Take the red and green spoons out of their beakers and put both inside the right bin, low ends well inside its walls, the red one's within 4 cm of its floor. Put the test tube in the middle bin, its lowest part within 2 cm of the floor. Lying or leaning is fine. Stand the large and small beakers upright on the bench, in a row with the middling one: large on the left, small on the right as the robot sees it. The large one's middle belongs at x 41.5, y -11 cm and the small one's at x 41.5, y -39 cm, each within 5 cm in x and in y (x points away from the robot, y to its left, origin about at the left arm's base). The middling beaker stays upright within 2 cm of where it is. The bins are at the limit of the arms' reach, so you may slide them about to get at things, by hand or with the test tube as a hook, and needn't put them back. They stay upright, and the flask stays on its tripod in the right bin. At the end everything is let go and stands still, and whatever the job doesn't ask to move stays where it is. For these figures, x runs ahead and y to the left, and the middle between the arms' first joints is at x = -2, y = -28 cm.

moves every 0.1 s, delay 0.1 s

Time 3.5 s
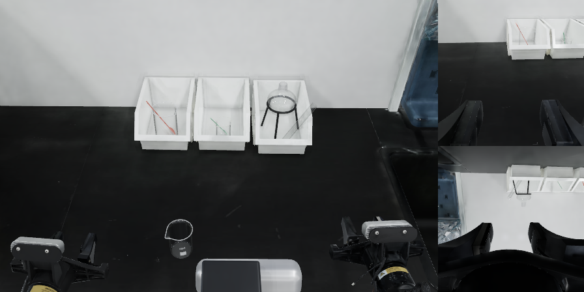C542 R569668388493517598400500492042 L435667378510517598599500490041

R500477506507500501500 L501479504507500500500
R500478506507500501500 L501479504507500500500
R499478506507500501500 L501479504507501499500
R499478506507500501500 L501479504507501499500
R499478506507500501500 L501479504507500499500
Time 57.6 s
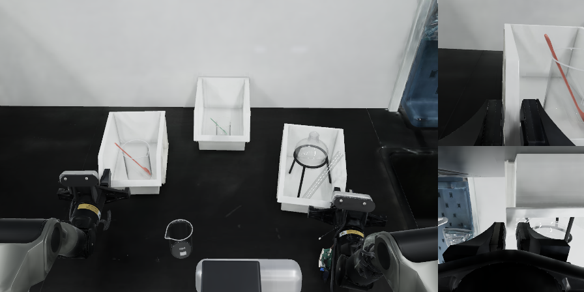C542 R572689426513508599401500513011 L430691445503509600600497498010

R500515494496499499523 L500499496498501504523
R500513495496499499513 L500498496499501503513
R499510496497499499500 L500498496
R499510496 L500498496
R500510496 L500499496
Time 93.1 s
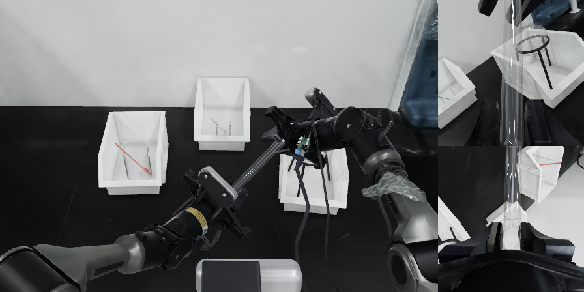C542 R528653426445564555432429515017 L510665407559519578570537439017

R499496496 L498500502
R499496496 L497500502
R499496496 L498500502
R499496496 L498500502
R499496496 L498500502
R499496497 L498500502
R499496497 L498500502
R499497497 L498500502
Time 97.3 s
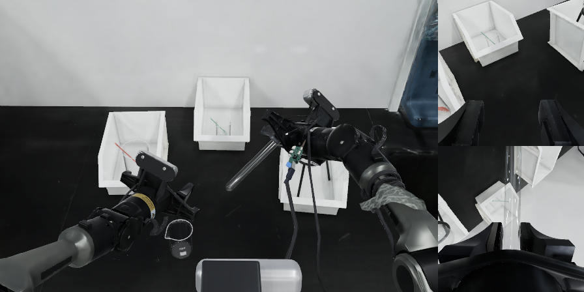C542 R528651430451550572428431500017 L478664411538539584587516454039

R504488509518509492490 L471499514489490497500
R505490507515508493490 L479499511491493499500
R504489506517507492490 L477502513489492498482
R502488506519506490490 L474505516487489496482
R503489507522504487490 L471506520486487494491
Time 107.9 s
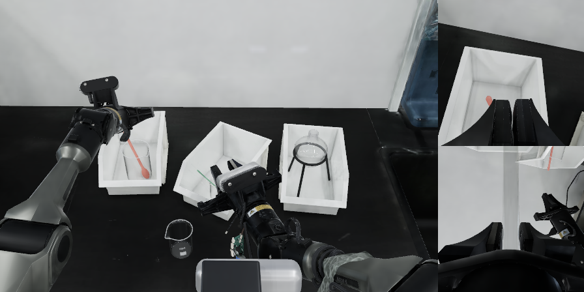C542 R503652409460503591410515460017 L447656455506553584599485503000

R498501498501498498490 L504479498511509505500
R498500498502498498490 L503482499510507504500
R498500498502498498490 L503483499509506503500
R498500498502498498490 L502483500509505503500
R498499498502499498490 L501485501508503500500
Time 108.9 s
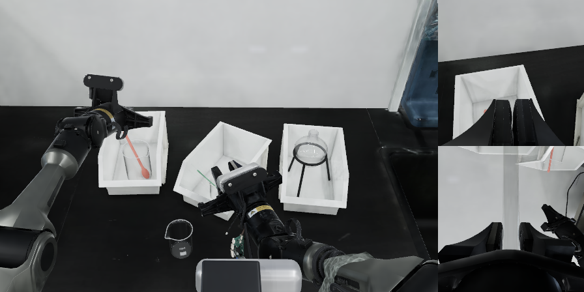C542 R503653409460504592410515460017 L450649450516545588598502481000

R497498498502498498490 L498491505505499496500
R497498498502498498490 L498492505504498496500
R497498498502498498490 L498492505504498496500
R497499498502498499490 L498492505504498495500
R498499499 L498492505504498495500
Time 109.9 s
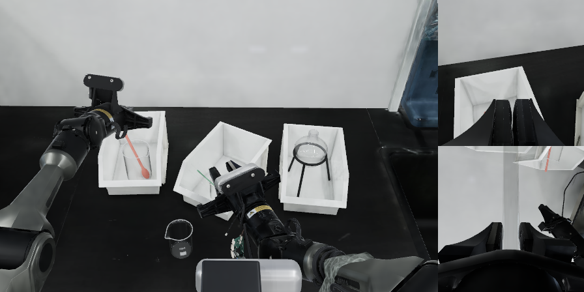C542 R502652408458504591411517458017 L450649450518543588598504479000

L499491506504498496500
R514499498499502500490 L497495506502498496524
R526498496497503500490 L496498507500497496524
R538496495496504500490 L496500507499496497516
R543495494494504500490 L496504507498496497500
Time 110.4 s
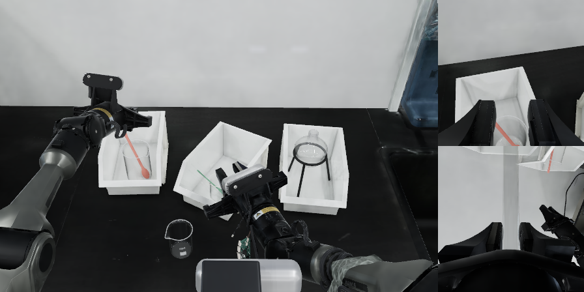C542 R507652407460505591410516460017 L449648450517544588598503480022

R542497494493504499490 L496507508497496497500
R541498493493504499490 L497509508496497497500
R541500493493504499490 L497510508495497497500
R542501493492504499490 L497511508495496498500
R529503496494502499490 L498508508497497497500
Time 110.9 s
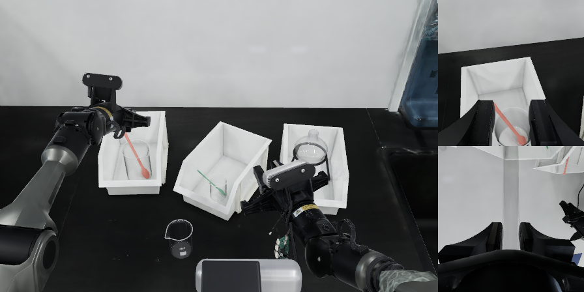C542 R523648404465509593408514464017 L448651450513550586598503483023

R530504497494503500490 L497508508497497497500
R534504498494504500490 L497509508496497497500
R541503498493505500490 L498510508495496497500
R530505499494504500490 L498508507497497497500
R530506502494505501490 L498509507497497497500
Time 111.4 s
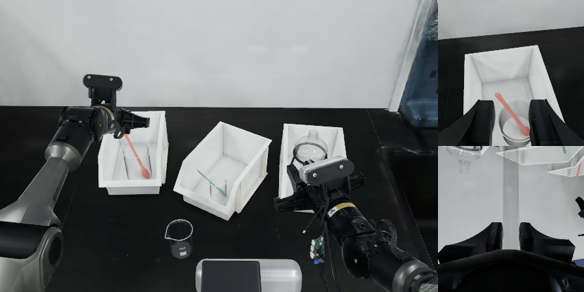C542 R538645401470514594406511468017 L446655451510557582599503486023

R534508505494507501490 L498510507496497498500
R542508507494508502490 L497512507494496498500
R531509506495506502490 L498510506496497498500
R531510509496507502490 L499510506496497497500
R534511513497509502490 L499510507496497497500
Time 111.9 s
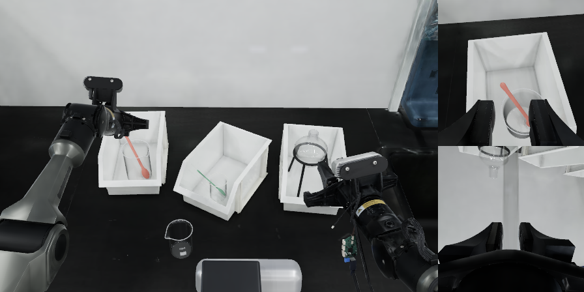C542 R554643401478516596403510476017 L444659452506564577599503490023

R542511516497512504490 L498511507495497497500
R531511514498509503490 L499509506496497498500
R531511516498509504490 L499509505496497498500
R535511518499510504490 L498509506496497498500
R542510521499512505490 L498510506496497497500
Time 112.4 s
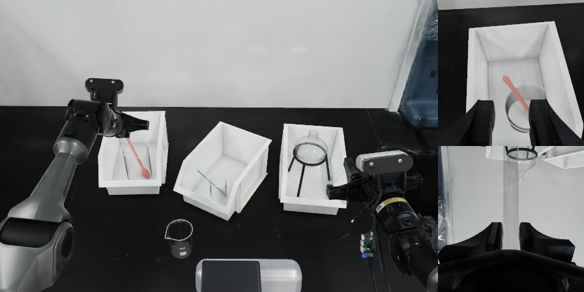C542 R567644404490516598401507489017 L443663453503569572600503493023

R531507518500509504490 L499508505497497497500
R529505517501509504490 L500508504497498497500
R529504517501509504490 L500506504498498498500
R531504517501509504490 L500505504498498498500
R528504515501508503490 L500505504498498498500
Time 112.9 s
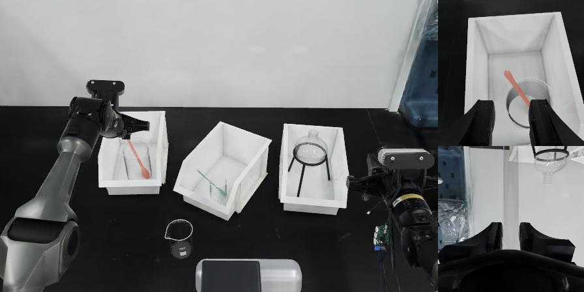C542 R580646408501515599400504501017 L443666453502573569600503494023

R522504513501507502490 L499504504499498498500
R519504512500506502490 L499504503499498498500
R516503511500505502490 L500504503499498497500
R515503510500505502490 L500503503499498497500
R514504509500504502490 L500503503499498498500
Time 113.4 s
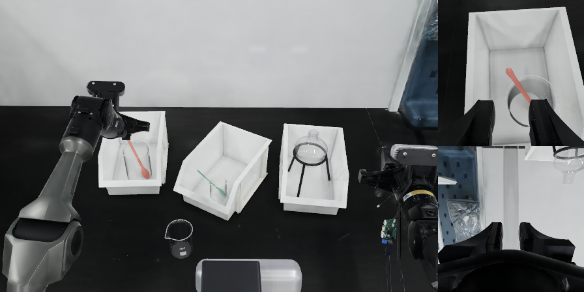C542 R587646411508514599400503507017 L443667454501575566600503495023

R513503509501504502490 L500503503
R513503509501504502490 L500504503
R512502509501504502490 L500503503499499498500
R510502508500503501490 L500502503
R507502507 L501502503
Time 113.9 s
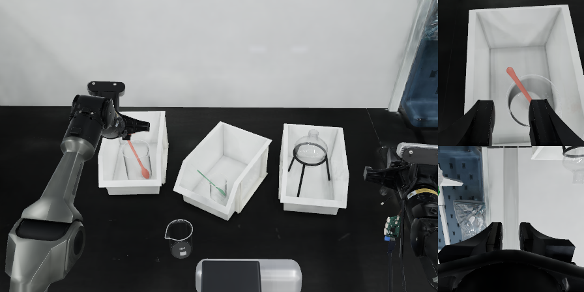C542 R590647412511514598401501511017 L442668454501576566600503496023

R505502506 L501502502
R504503505 L502501502
R504504505 L502501502
R504504505 L501501502
R504504505 L501501502
R504504505 L501501502
R504504505 L501501502
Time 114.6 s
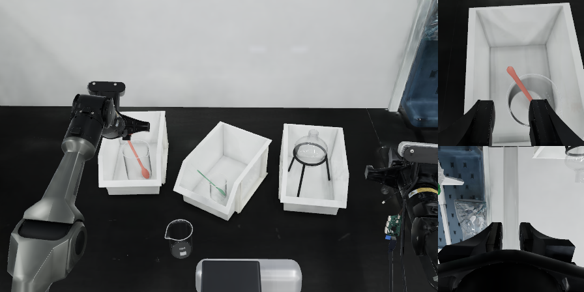C542 R591646412511513598401502511017 L442668454500576565600503496023

R504502505 L501501502
R504501504 L502501502
R503501504 L502501502
R503502503 L502500502
R503502504 L501500502
R503501504 L501500502
R503501503 L502500502
R503501503 L502500502
R503502503 L502500502
R503501503 L502500502
R502502503 L502500502
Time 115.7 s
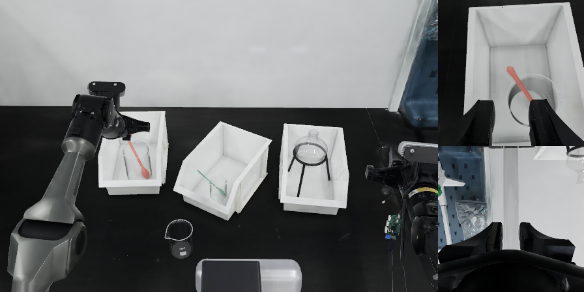C542 R591647413512514598401502512017 L442668454500576565600503496023

R503502503
R503501503 L501499501
R502501503 L501499501
R502502503 L501510505501495497500
R502501503 L500521508501491497500
R502501503 L499531511501489497500
R502502503 L498535513501489499500
R502502503 L500532512501492500500
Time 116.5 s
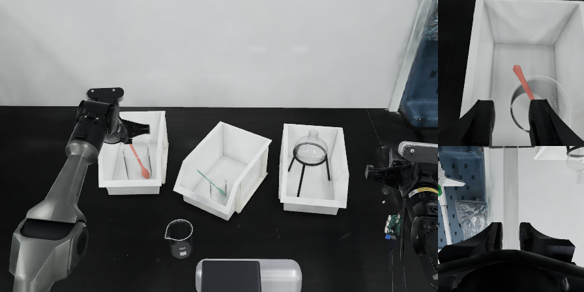C542 R591647413512514598401502512017 L441675456496576564600499506023

R502501503 L501525510501495500500
R502501503 L501520508
R502502503 L501517508
R502501503 L501511506
R502501503 L501506503
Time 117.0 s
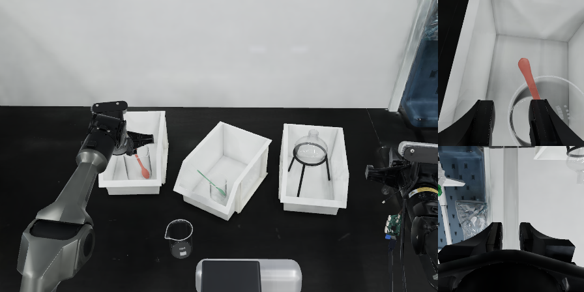C542 R591647413512514598401502512017 L441685459493577564599499513023

R502502503 L500501502
R502502503 L500499502
R502501503 L500497502502500501491
R502501503 L500497502502500501491
R502502503 L500497501501500501486
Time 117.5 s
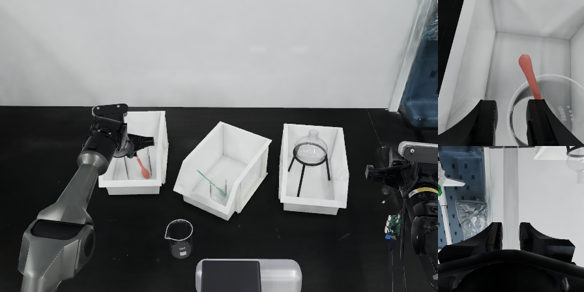C542 R591647413512514598401502512017 L441687459493577564599499513017

R502502503 L500498501501501501488
R502501503 L500498501501501501492
R502501503 L500498501
R502502503 L500498501
R502502503 L500498501
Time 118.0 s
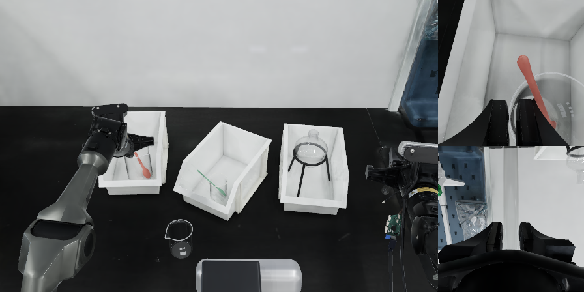C542 R591647413512514598401502512017 L441687459493577564599499513004

R502501503 L500488499
R502501503 L499477496
R502502503 L499467492
R502501503 L499460488
R502501503 L499452480
R502502503 L500446474
R502502503 L500450474
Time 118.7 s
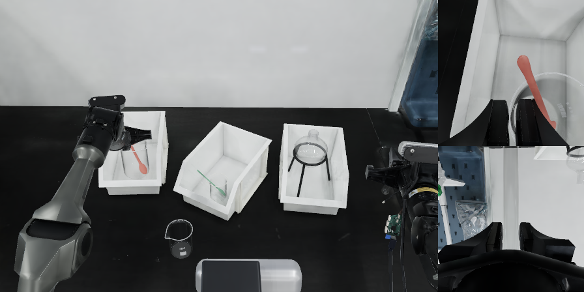C542 R591647413512514598401502512017 L440677455492577563599500512004

R502501503 L501459476501500500496
R502501503 L502476485
R502501503 L503489491
R502502503 L503496496
R502502503 L502497498
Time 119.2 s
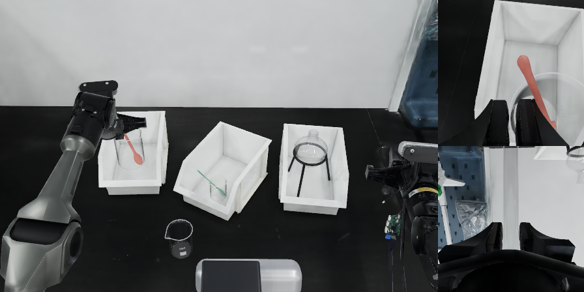C542 R591647413512514598401501512017 L440665449492577564599500513004

R502501503 L502496498
R502501503 L502496498
R502500503 L502497498
R502500502 L502496498
R502500502 L502496498
R502501502 L502495499
R502501502 L502495499
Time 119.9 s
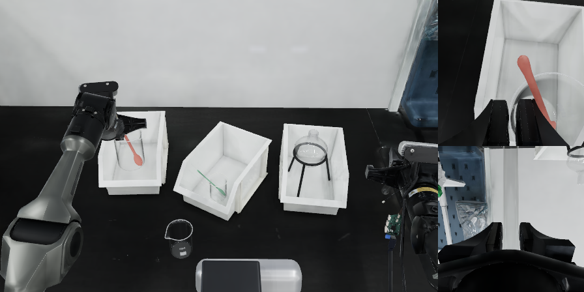C542 R591647413512514598401501512017 L440665449492577563599500512004

R502501502 L502495499
R502500502 L502495499
R502501502 L502495499
R502501502 L504499486
R502500502 L507502474
R502500502 L510504465501501500496
R502501502 L511504464
R502501502 L510505462502501501496
R502500502 L506503476
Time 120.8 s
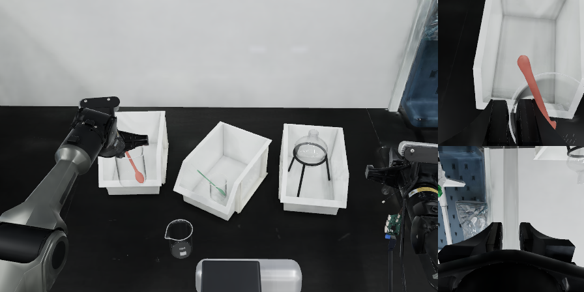C542 R591647413512514598401501512017 L443668435493579562599500511004

R502501502 L506505476
R502501502 L507508472501501501496
R502500502 L508512464
R502501502 L507510474
R502501502 L506515476500501502496
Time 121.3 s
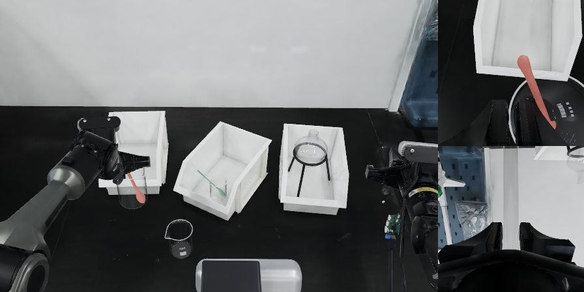C542 R591647413512514598401501512017 L445669421493578562599501510004

R502501502 L506522474
R502500502 L505525474
R502500502 L504534480498500502496
R501500502 L503541486
R501500502 L502536492
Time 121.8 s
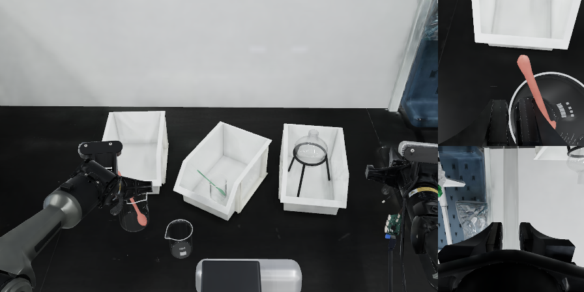C542 R591647413512514598401501512017 L447673411493577563599501510004

R501501502 L501536494
R501501502 L500536496
L499535497498500502496
L499534498497500502496
L499528500496500503496
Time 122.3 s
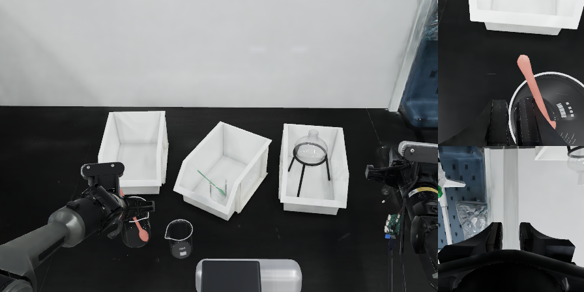C542 R591647413512514598401501512017 L447684407492576564599501511004

L499523500496500503496
L498519499496500503531
L498518498496500503531
L498518498495500503522
L497519497495500503500
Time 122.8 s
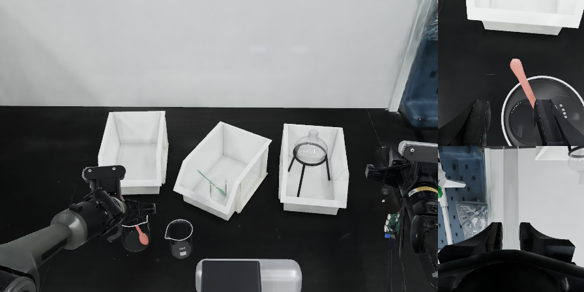C542 R592647413512514598401501512017 L447685408493575565599501511032

L497519497495500503500
L497519497495500503500
L497519496494500503500
L498507495495500503500
L499495493495501502500
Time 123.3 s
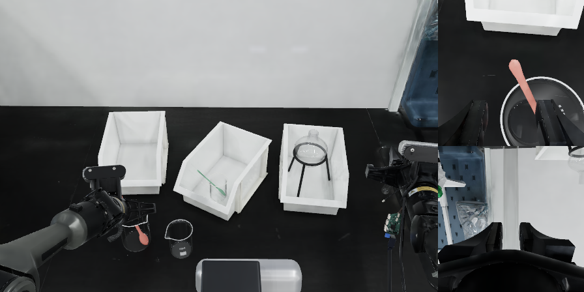C542 R592647414512514598401501512017 L447685408493575565599500510034

L499479494495503496500
L499467497495506491500
L497471501493509485492
L496480503491511482492
L496493506489512482495
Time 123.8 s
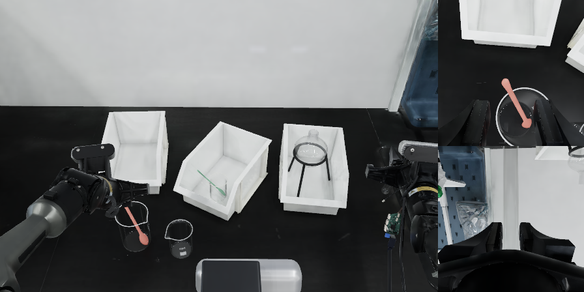C542 R592647414512514598401501512017 L448671408507576565599488503029

L498500507488513483500
L500507508488511486500
L501513507487509488500
L503515505489505492500
L505516502492503494500
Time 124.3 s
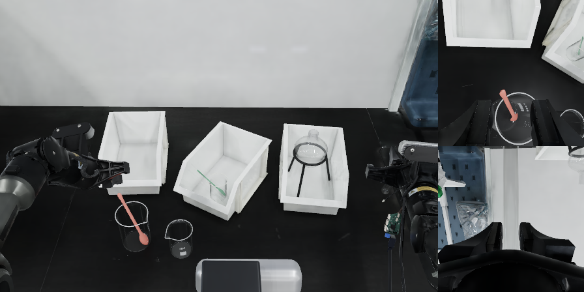C542 R592647414513514598401501512017 L445664411529578555595471491026

L506516501493501495500
L506516501494501495500
L506516501494501495500
L506516501494501495500
L506516501494500496500
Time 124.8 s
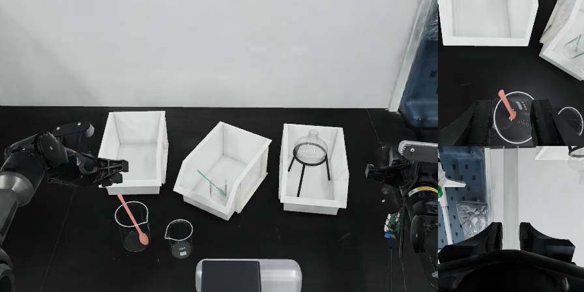C542 R592647414513514598401501513017 L445664411530579553595470490026

L506516501494500496500
L506516501494500495500
L505516501494500496500
L505516501494500496500
L505516501494500495500
L505516501494500496500
L506523503492498494500
L508530505491496492500
L508537508490494490500
L508540509490492489500
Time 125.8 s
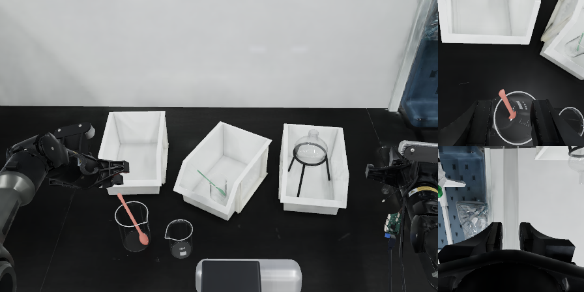C542 R592647414513514598401501513017 L445666411531580552595469491026

L508541509490492489500
L508538508490493490500
L508533507491494491500
L508529505493495493500
L508526505495497494500
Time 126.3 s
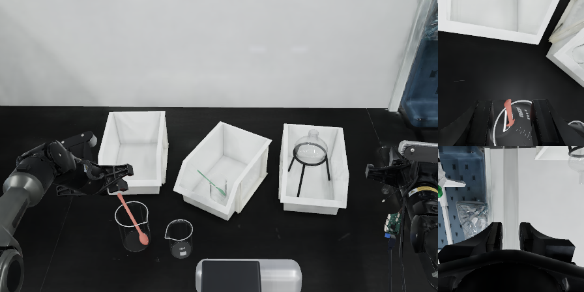C542 R592647414513514598401501513017 L446675414532581550593463501026

L508525504495498495500
L509525503495498495500
L509526502496499496500
L509526503496499496500
L508523502496500496500
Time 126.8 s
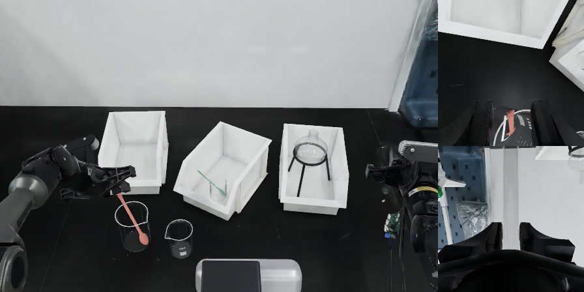C542 R592647414513514598401501513017 L446678417531580551592462503026

L507520500495500496500
L507518498495500496500
L507518498495499496500
L507518498495499496500
L507517498495499496500
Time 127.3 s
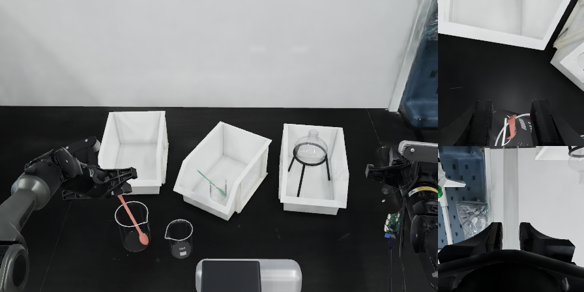C542 R592647414513514598401501513017 L447680417531580552592462503026

L506517498495499496500
L506517498494499496500
L506517498494499496500
L506516498494499495500
L506516498495500496500
L506517498495500496500
L506516498494500496500
L506516498494499496500
L506516498494499496500
L506516498495499496500
L506516498495500496500
L508521497494499495500
L510526496493498494500
L512530496492497494500
L513532496492497494500
L511528496493497494500
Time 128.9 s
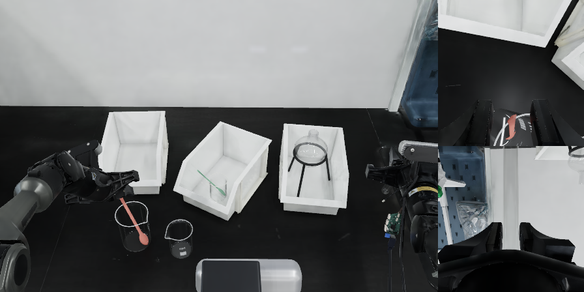C542 R592647414513514598401501513017 L448682417532580551592461504026

L508522496494497495500
L507518497494498495500
L506517497494498496500
L506517497494499496474
L506517497494499496474
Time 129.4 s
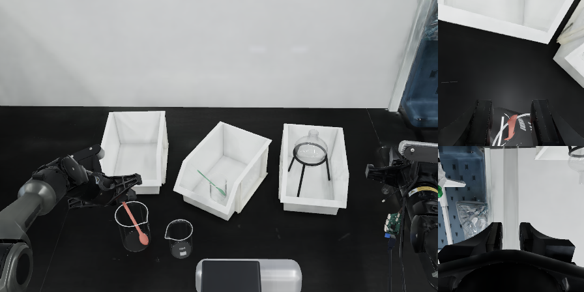C542 R592647414513514598401501513017 L449684417532580551591460506026

L506517497495499496488
L506516497495499496495
L506517497495499496495
L506517497494499496495
L507508496497501496495
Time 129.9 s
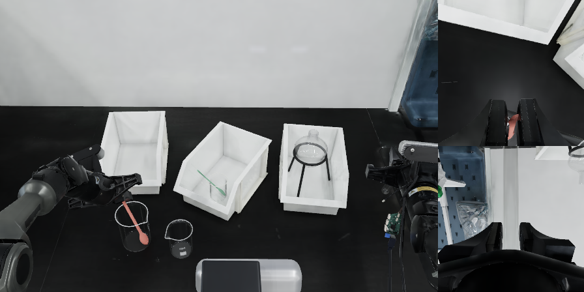C542 R592647414513514598401501513017 L449684417532580551591459506006

L507500495501503497495
L507492494504504497495
L506487495506505498495
L505485496507504498495
L505485496507504498495
L505482494508505499495
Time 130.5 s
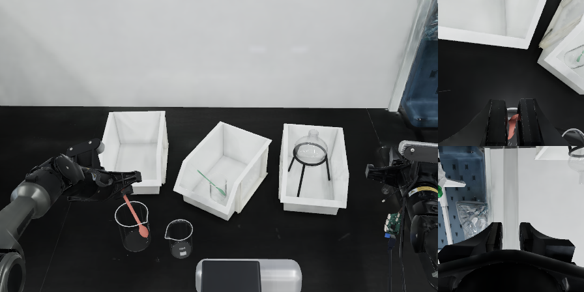C542 R592647414513514598401501513017 L450676415535574557592461495006

L505479494510506500495
L505475493513506501495
L505472493515506502495
L506472493516505502495
L508473494516505503495
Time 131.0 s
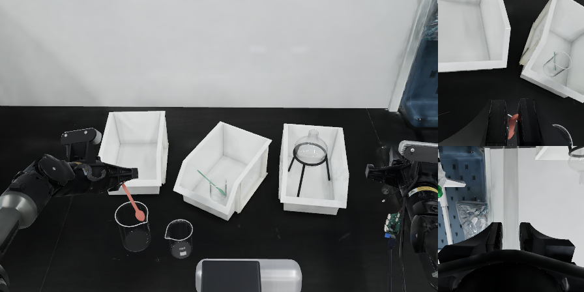C542 R592647414513514598401501513017 L451662412538562569592469477006

L519476503517504505495
L530478512517504507495
L537485518514503506495
L534492519511501505495
L528497520508500504495
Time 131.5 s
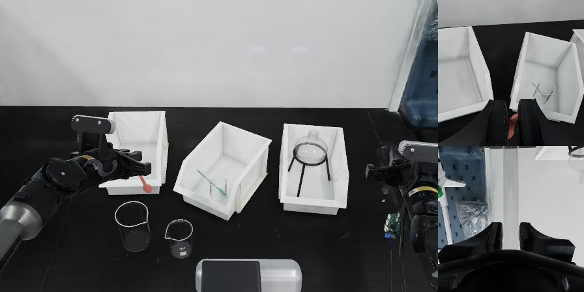C542 R592647414513514598401501513017 L460647413538545581592488464006

L522503519505500503495
L518507518503499502495
L511509514
L509510514500498500495
L508510513500499500495
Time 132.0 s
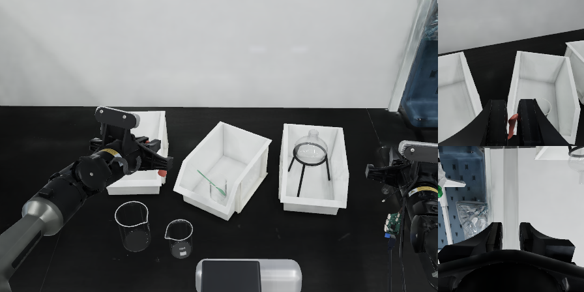C542 R592647414513514598401501513017 L468644417537538585592497461006

L509509514500499500495
L509509513500499501495
L509509513501498501495
L509509513
L508509513501498500495
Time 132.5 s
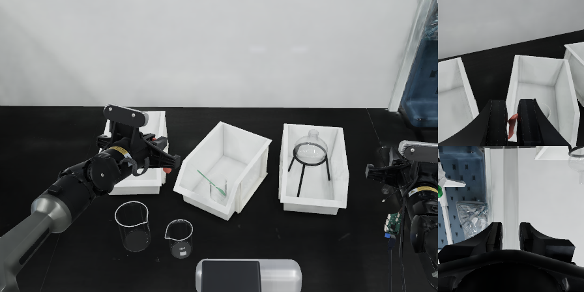C542 R592647414513514598401501513017 L471643418536537585592500461006

L505508512
L503508511
L501508510
L501508510
L501508510
